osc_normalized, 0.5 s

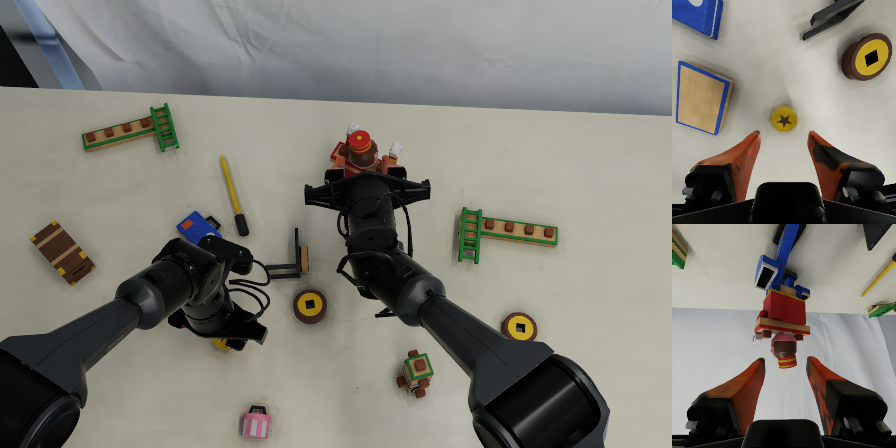R 483 -59 194, 87 6 -49, -8 100 -1, 56. L 281 143 55, -1 0 -100, -32 -95 0, 63. Camera -17 -42 989, 46 2 -89, 4 -100 0

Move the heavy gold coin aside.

[0.000, 0.000, 0.000, 0.000, 0.000, 0.000, -0.14, 0.012, -0.008, -0.147, 0.004, -0.006, -0.014, -0.26]
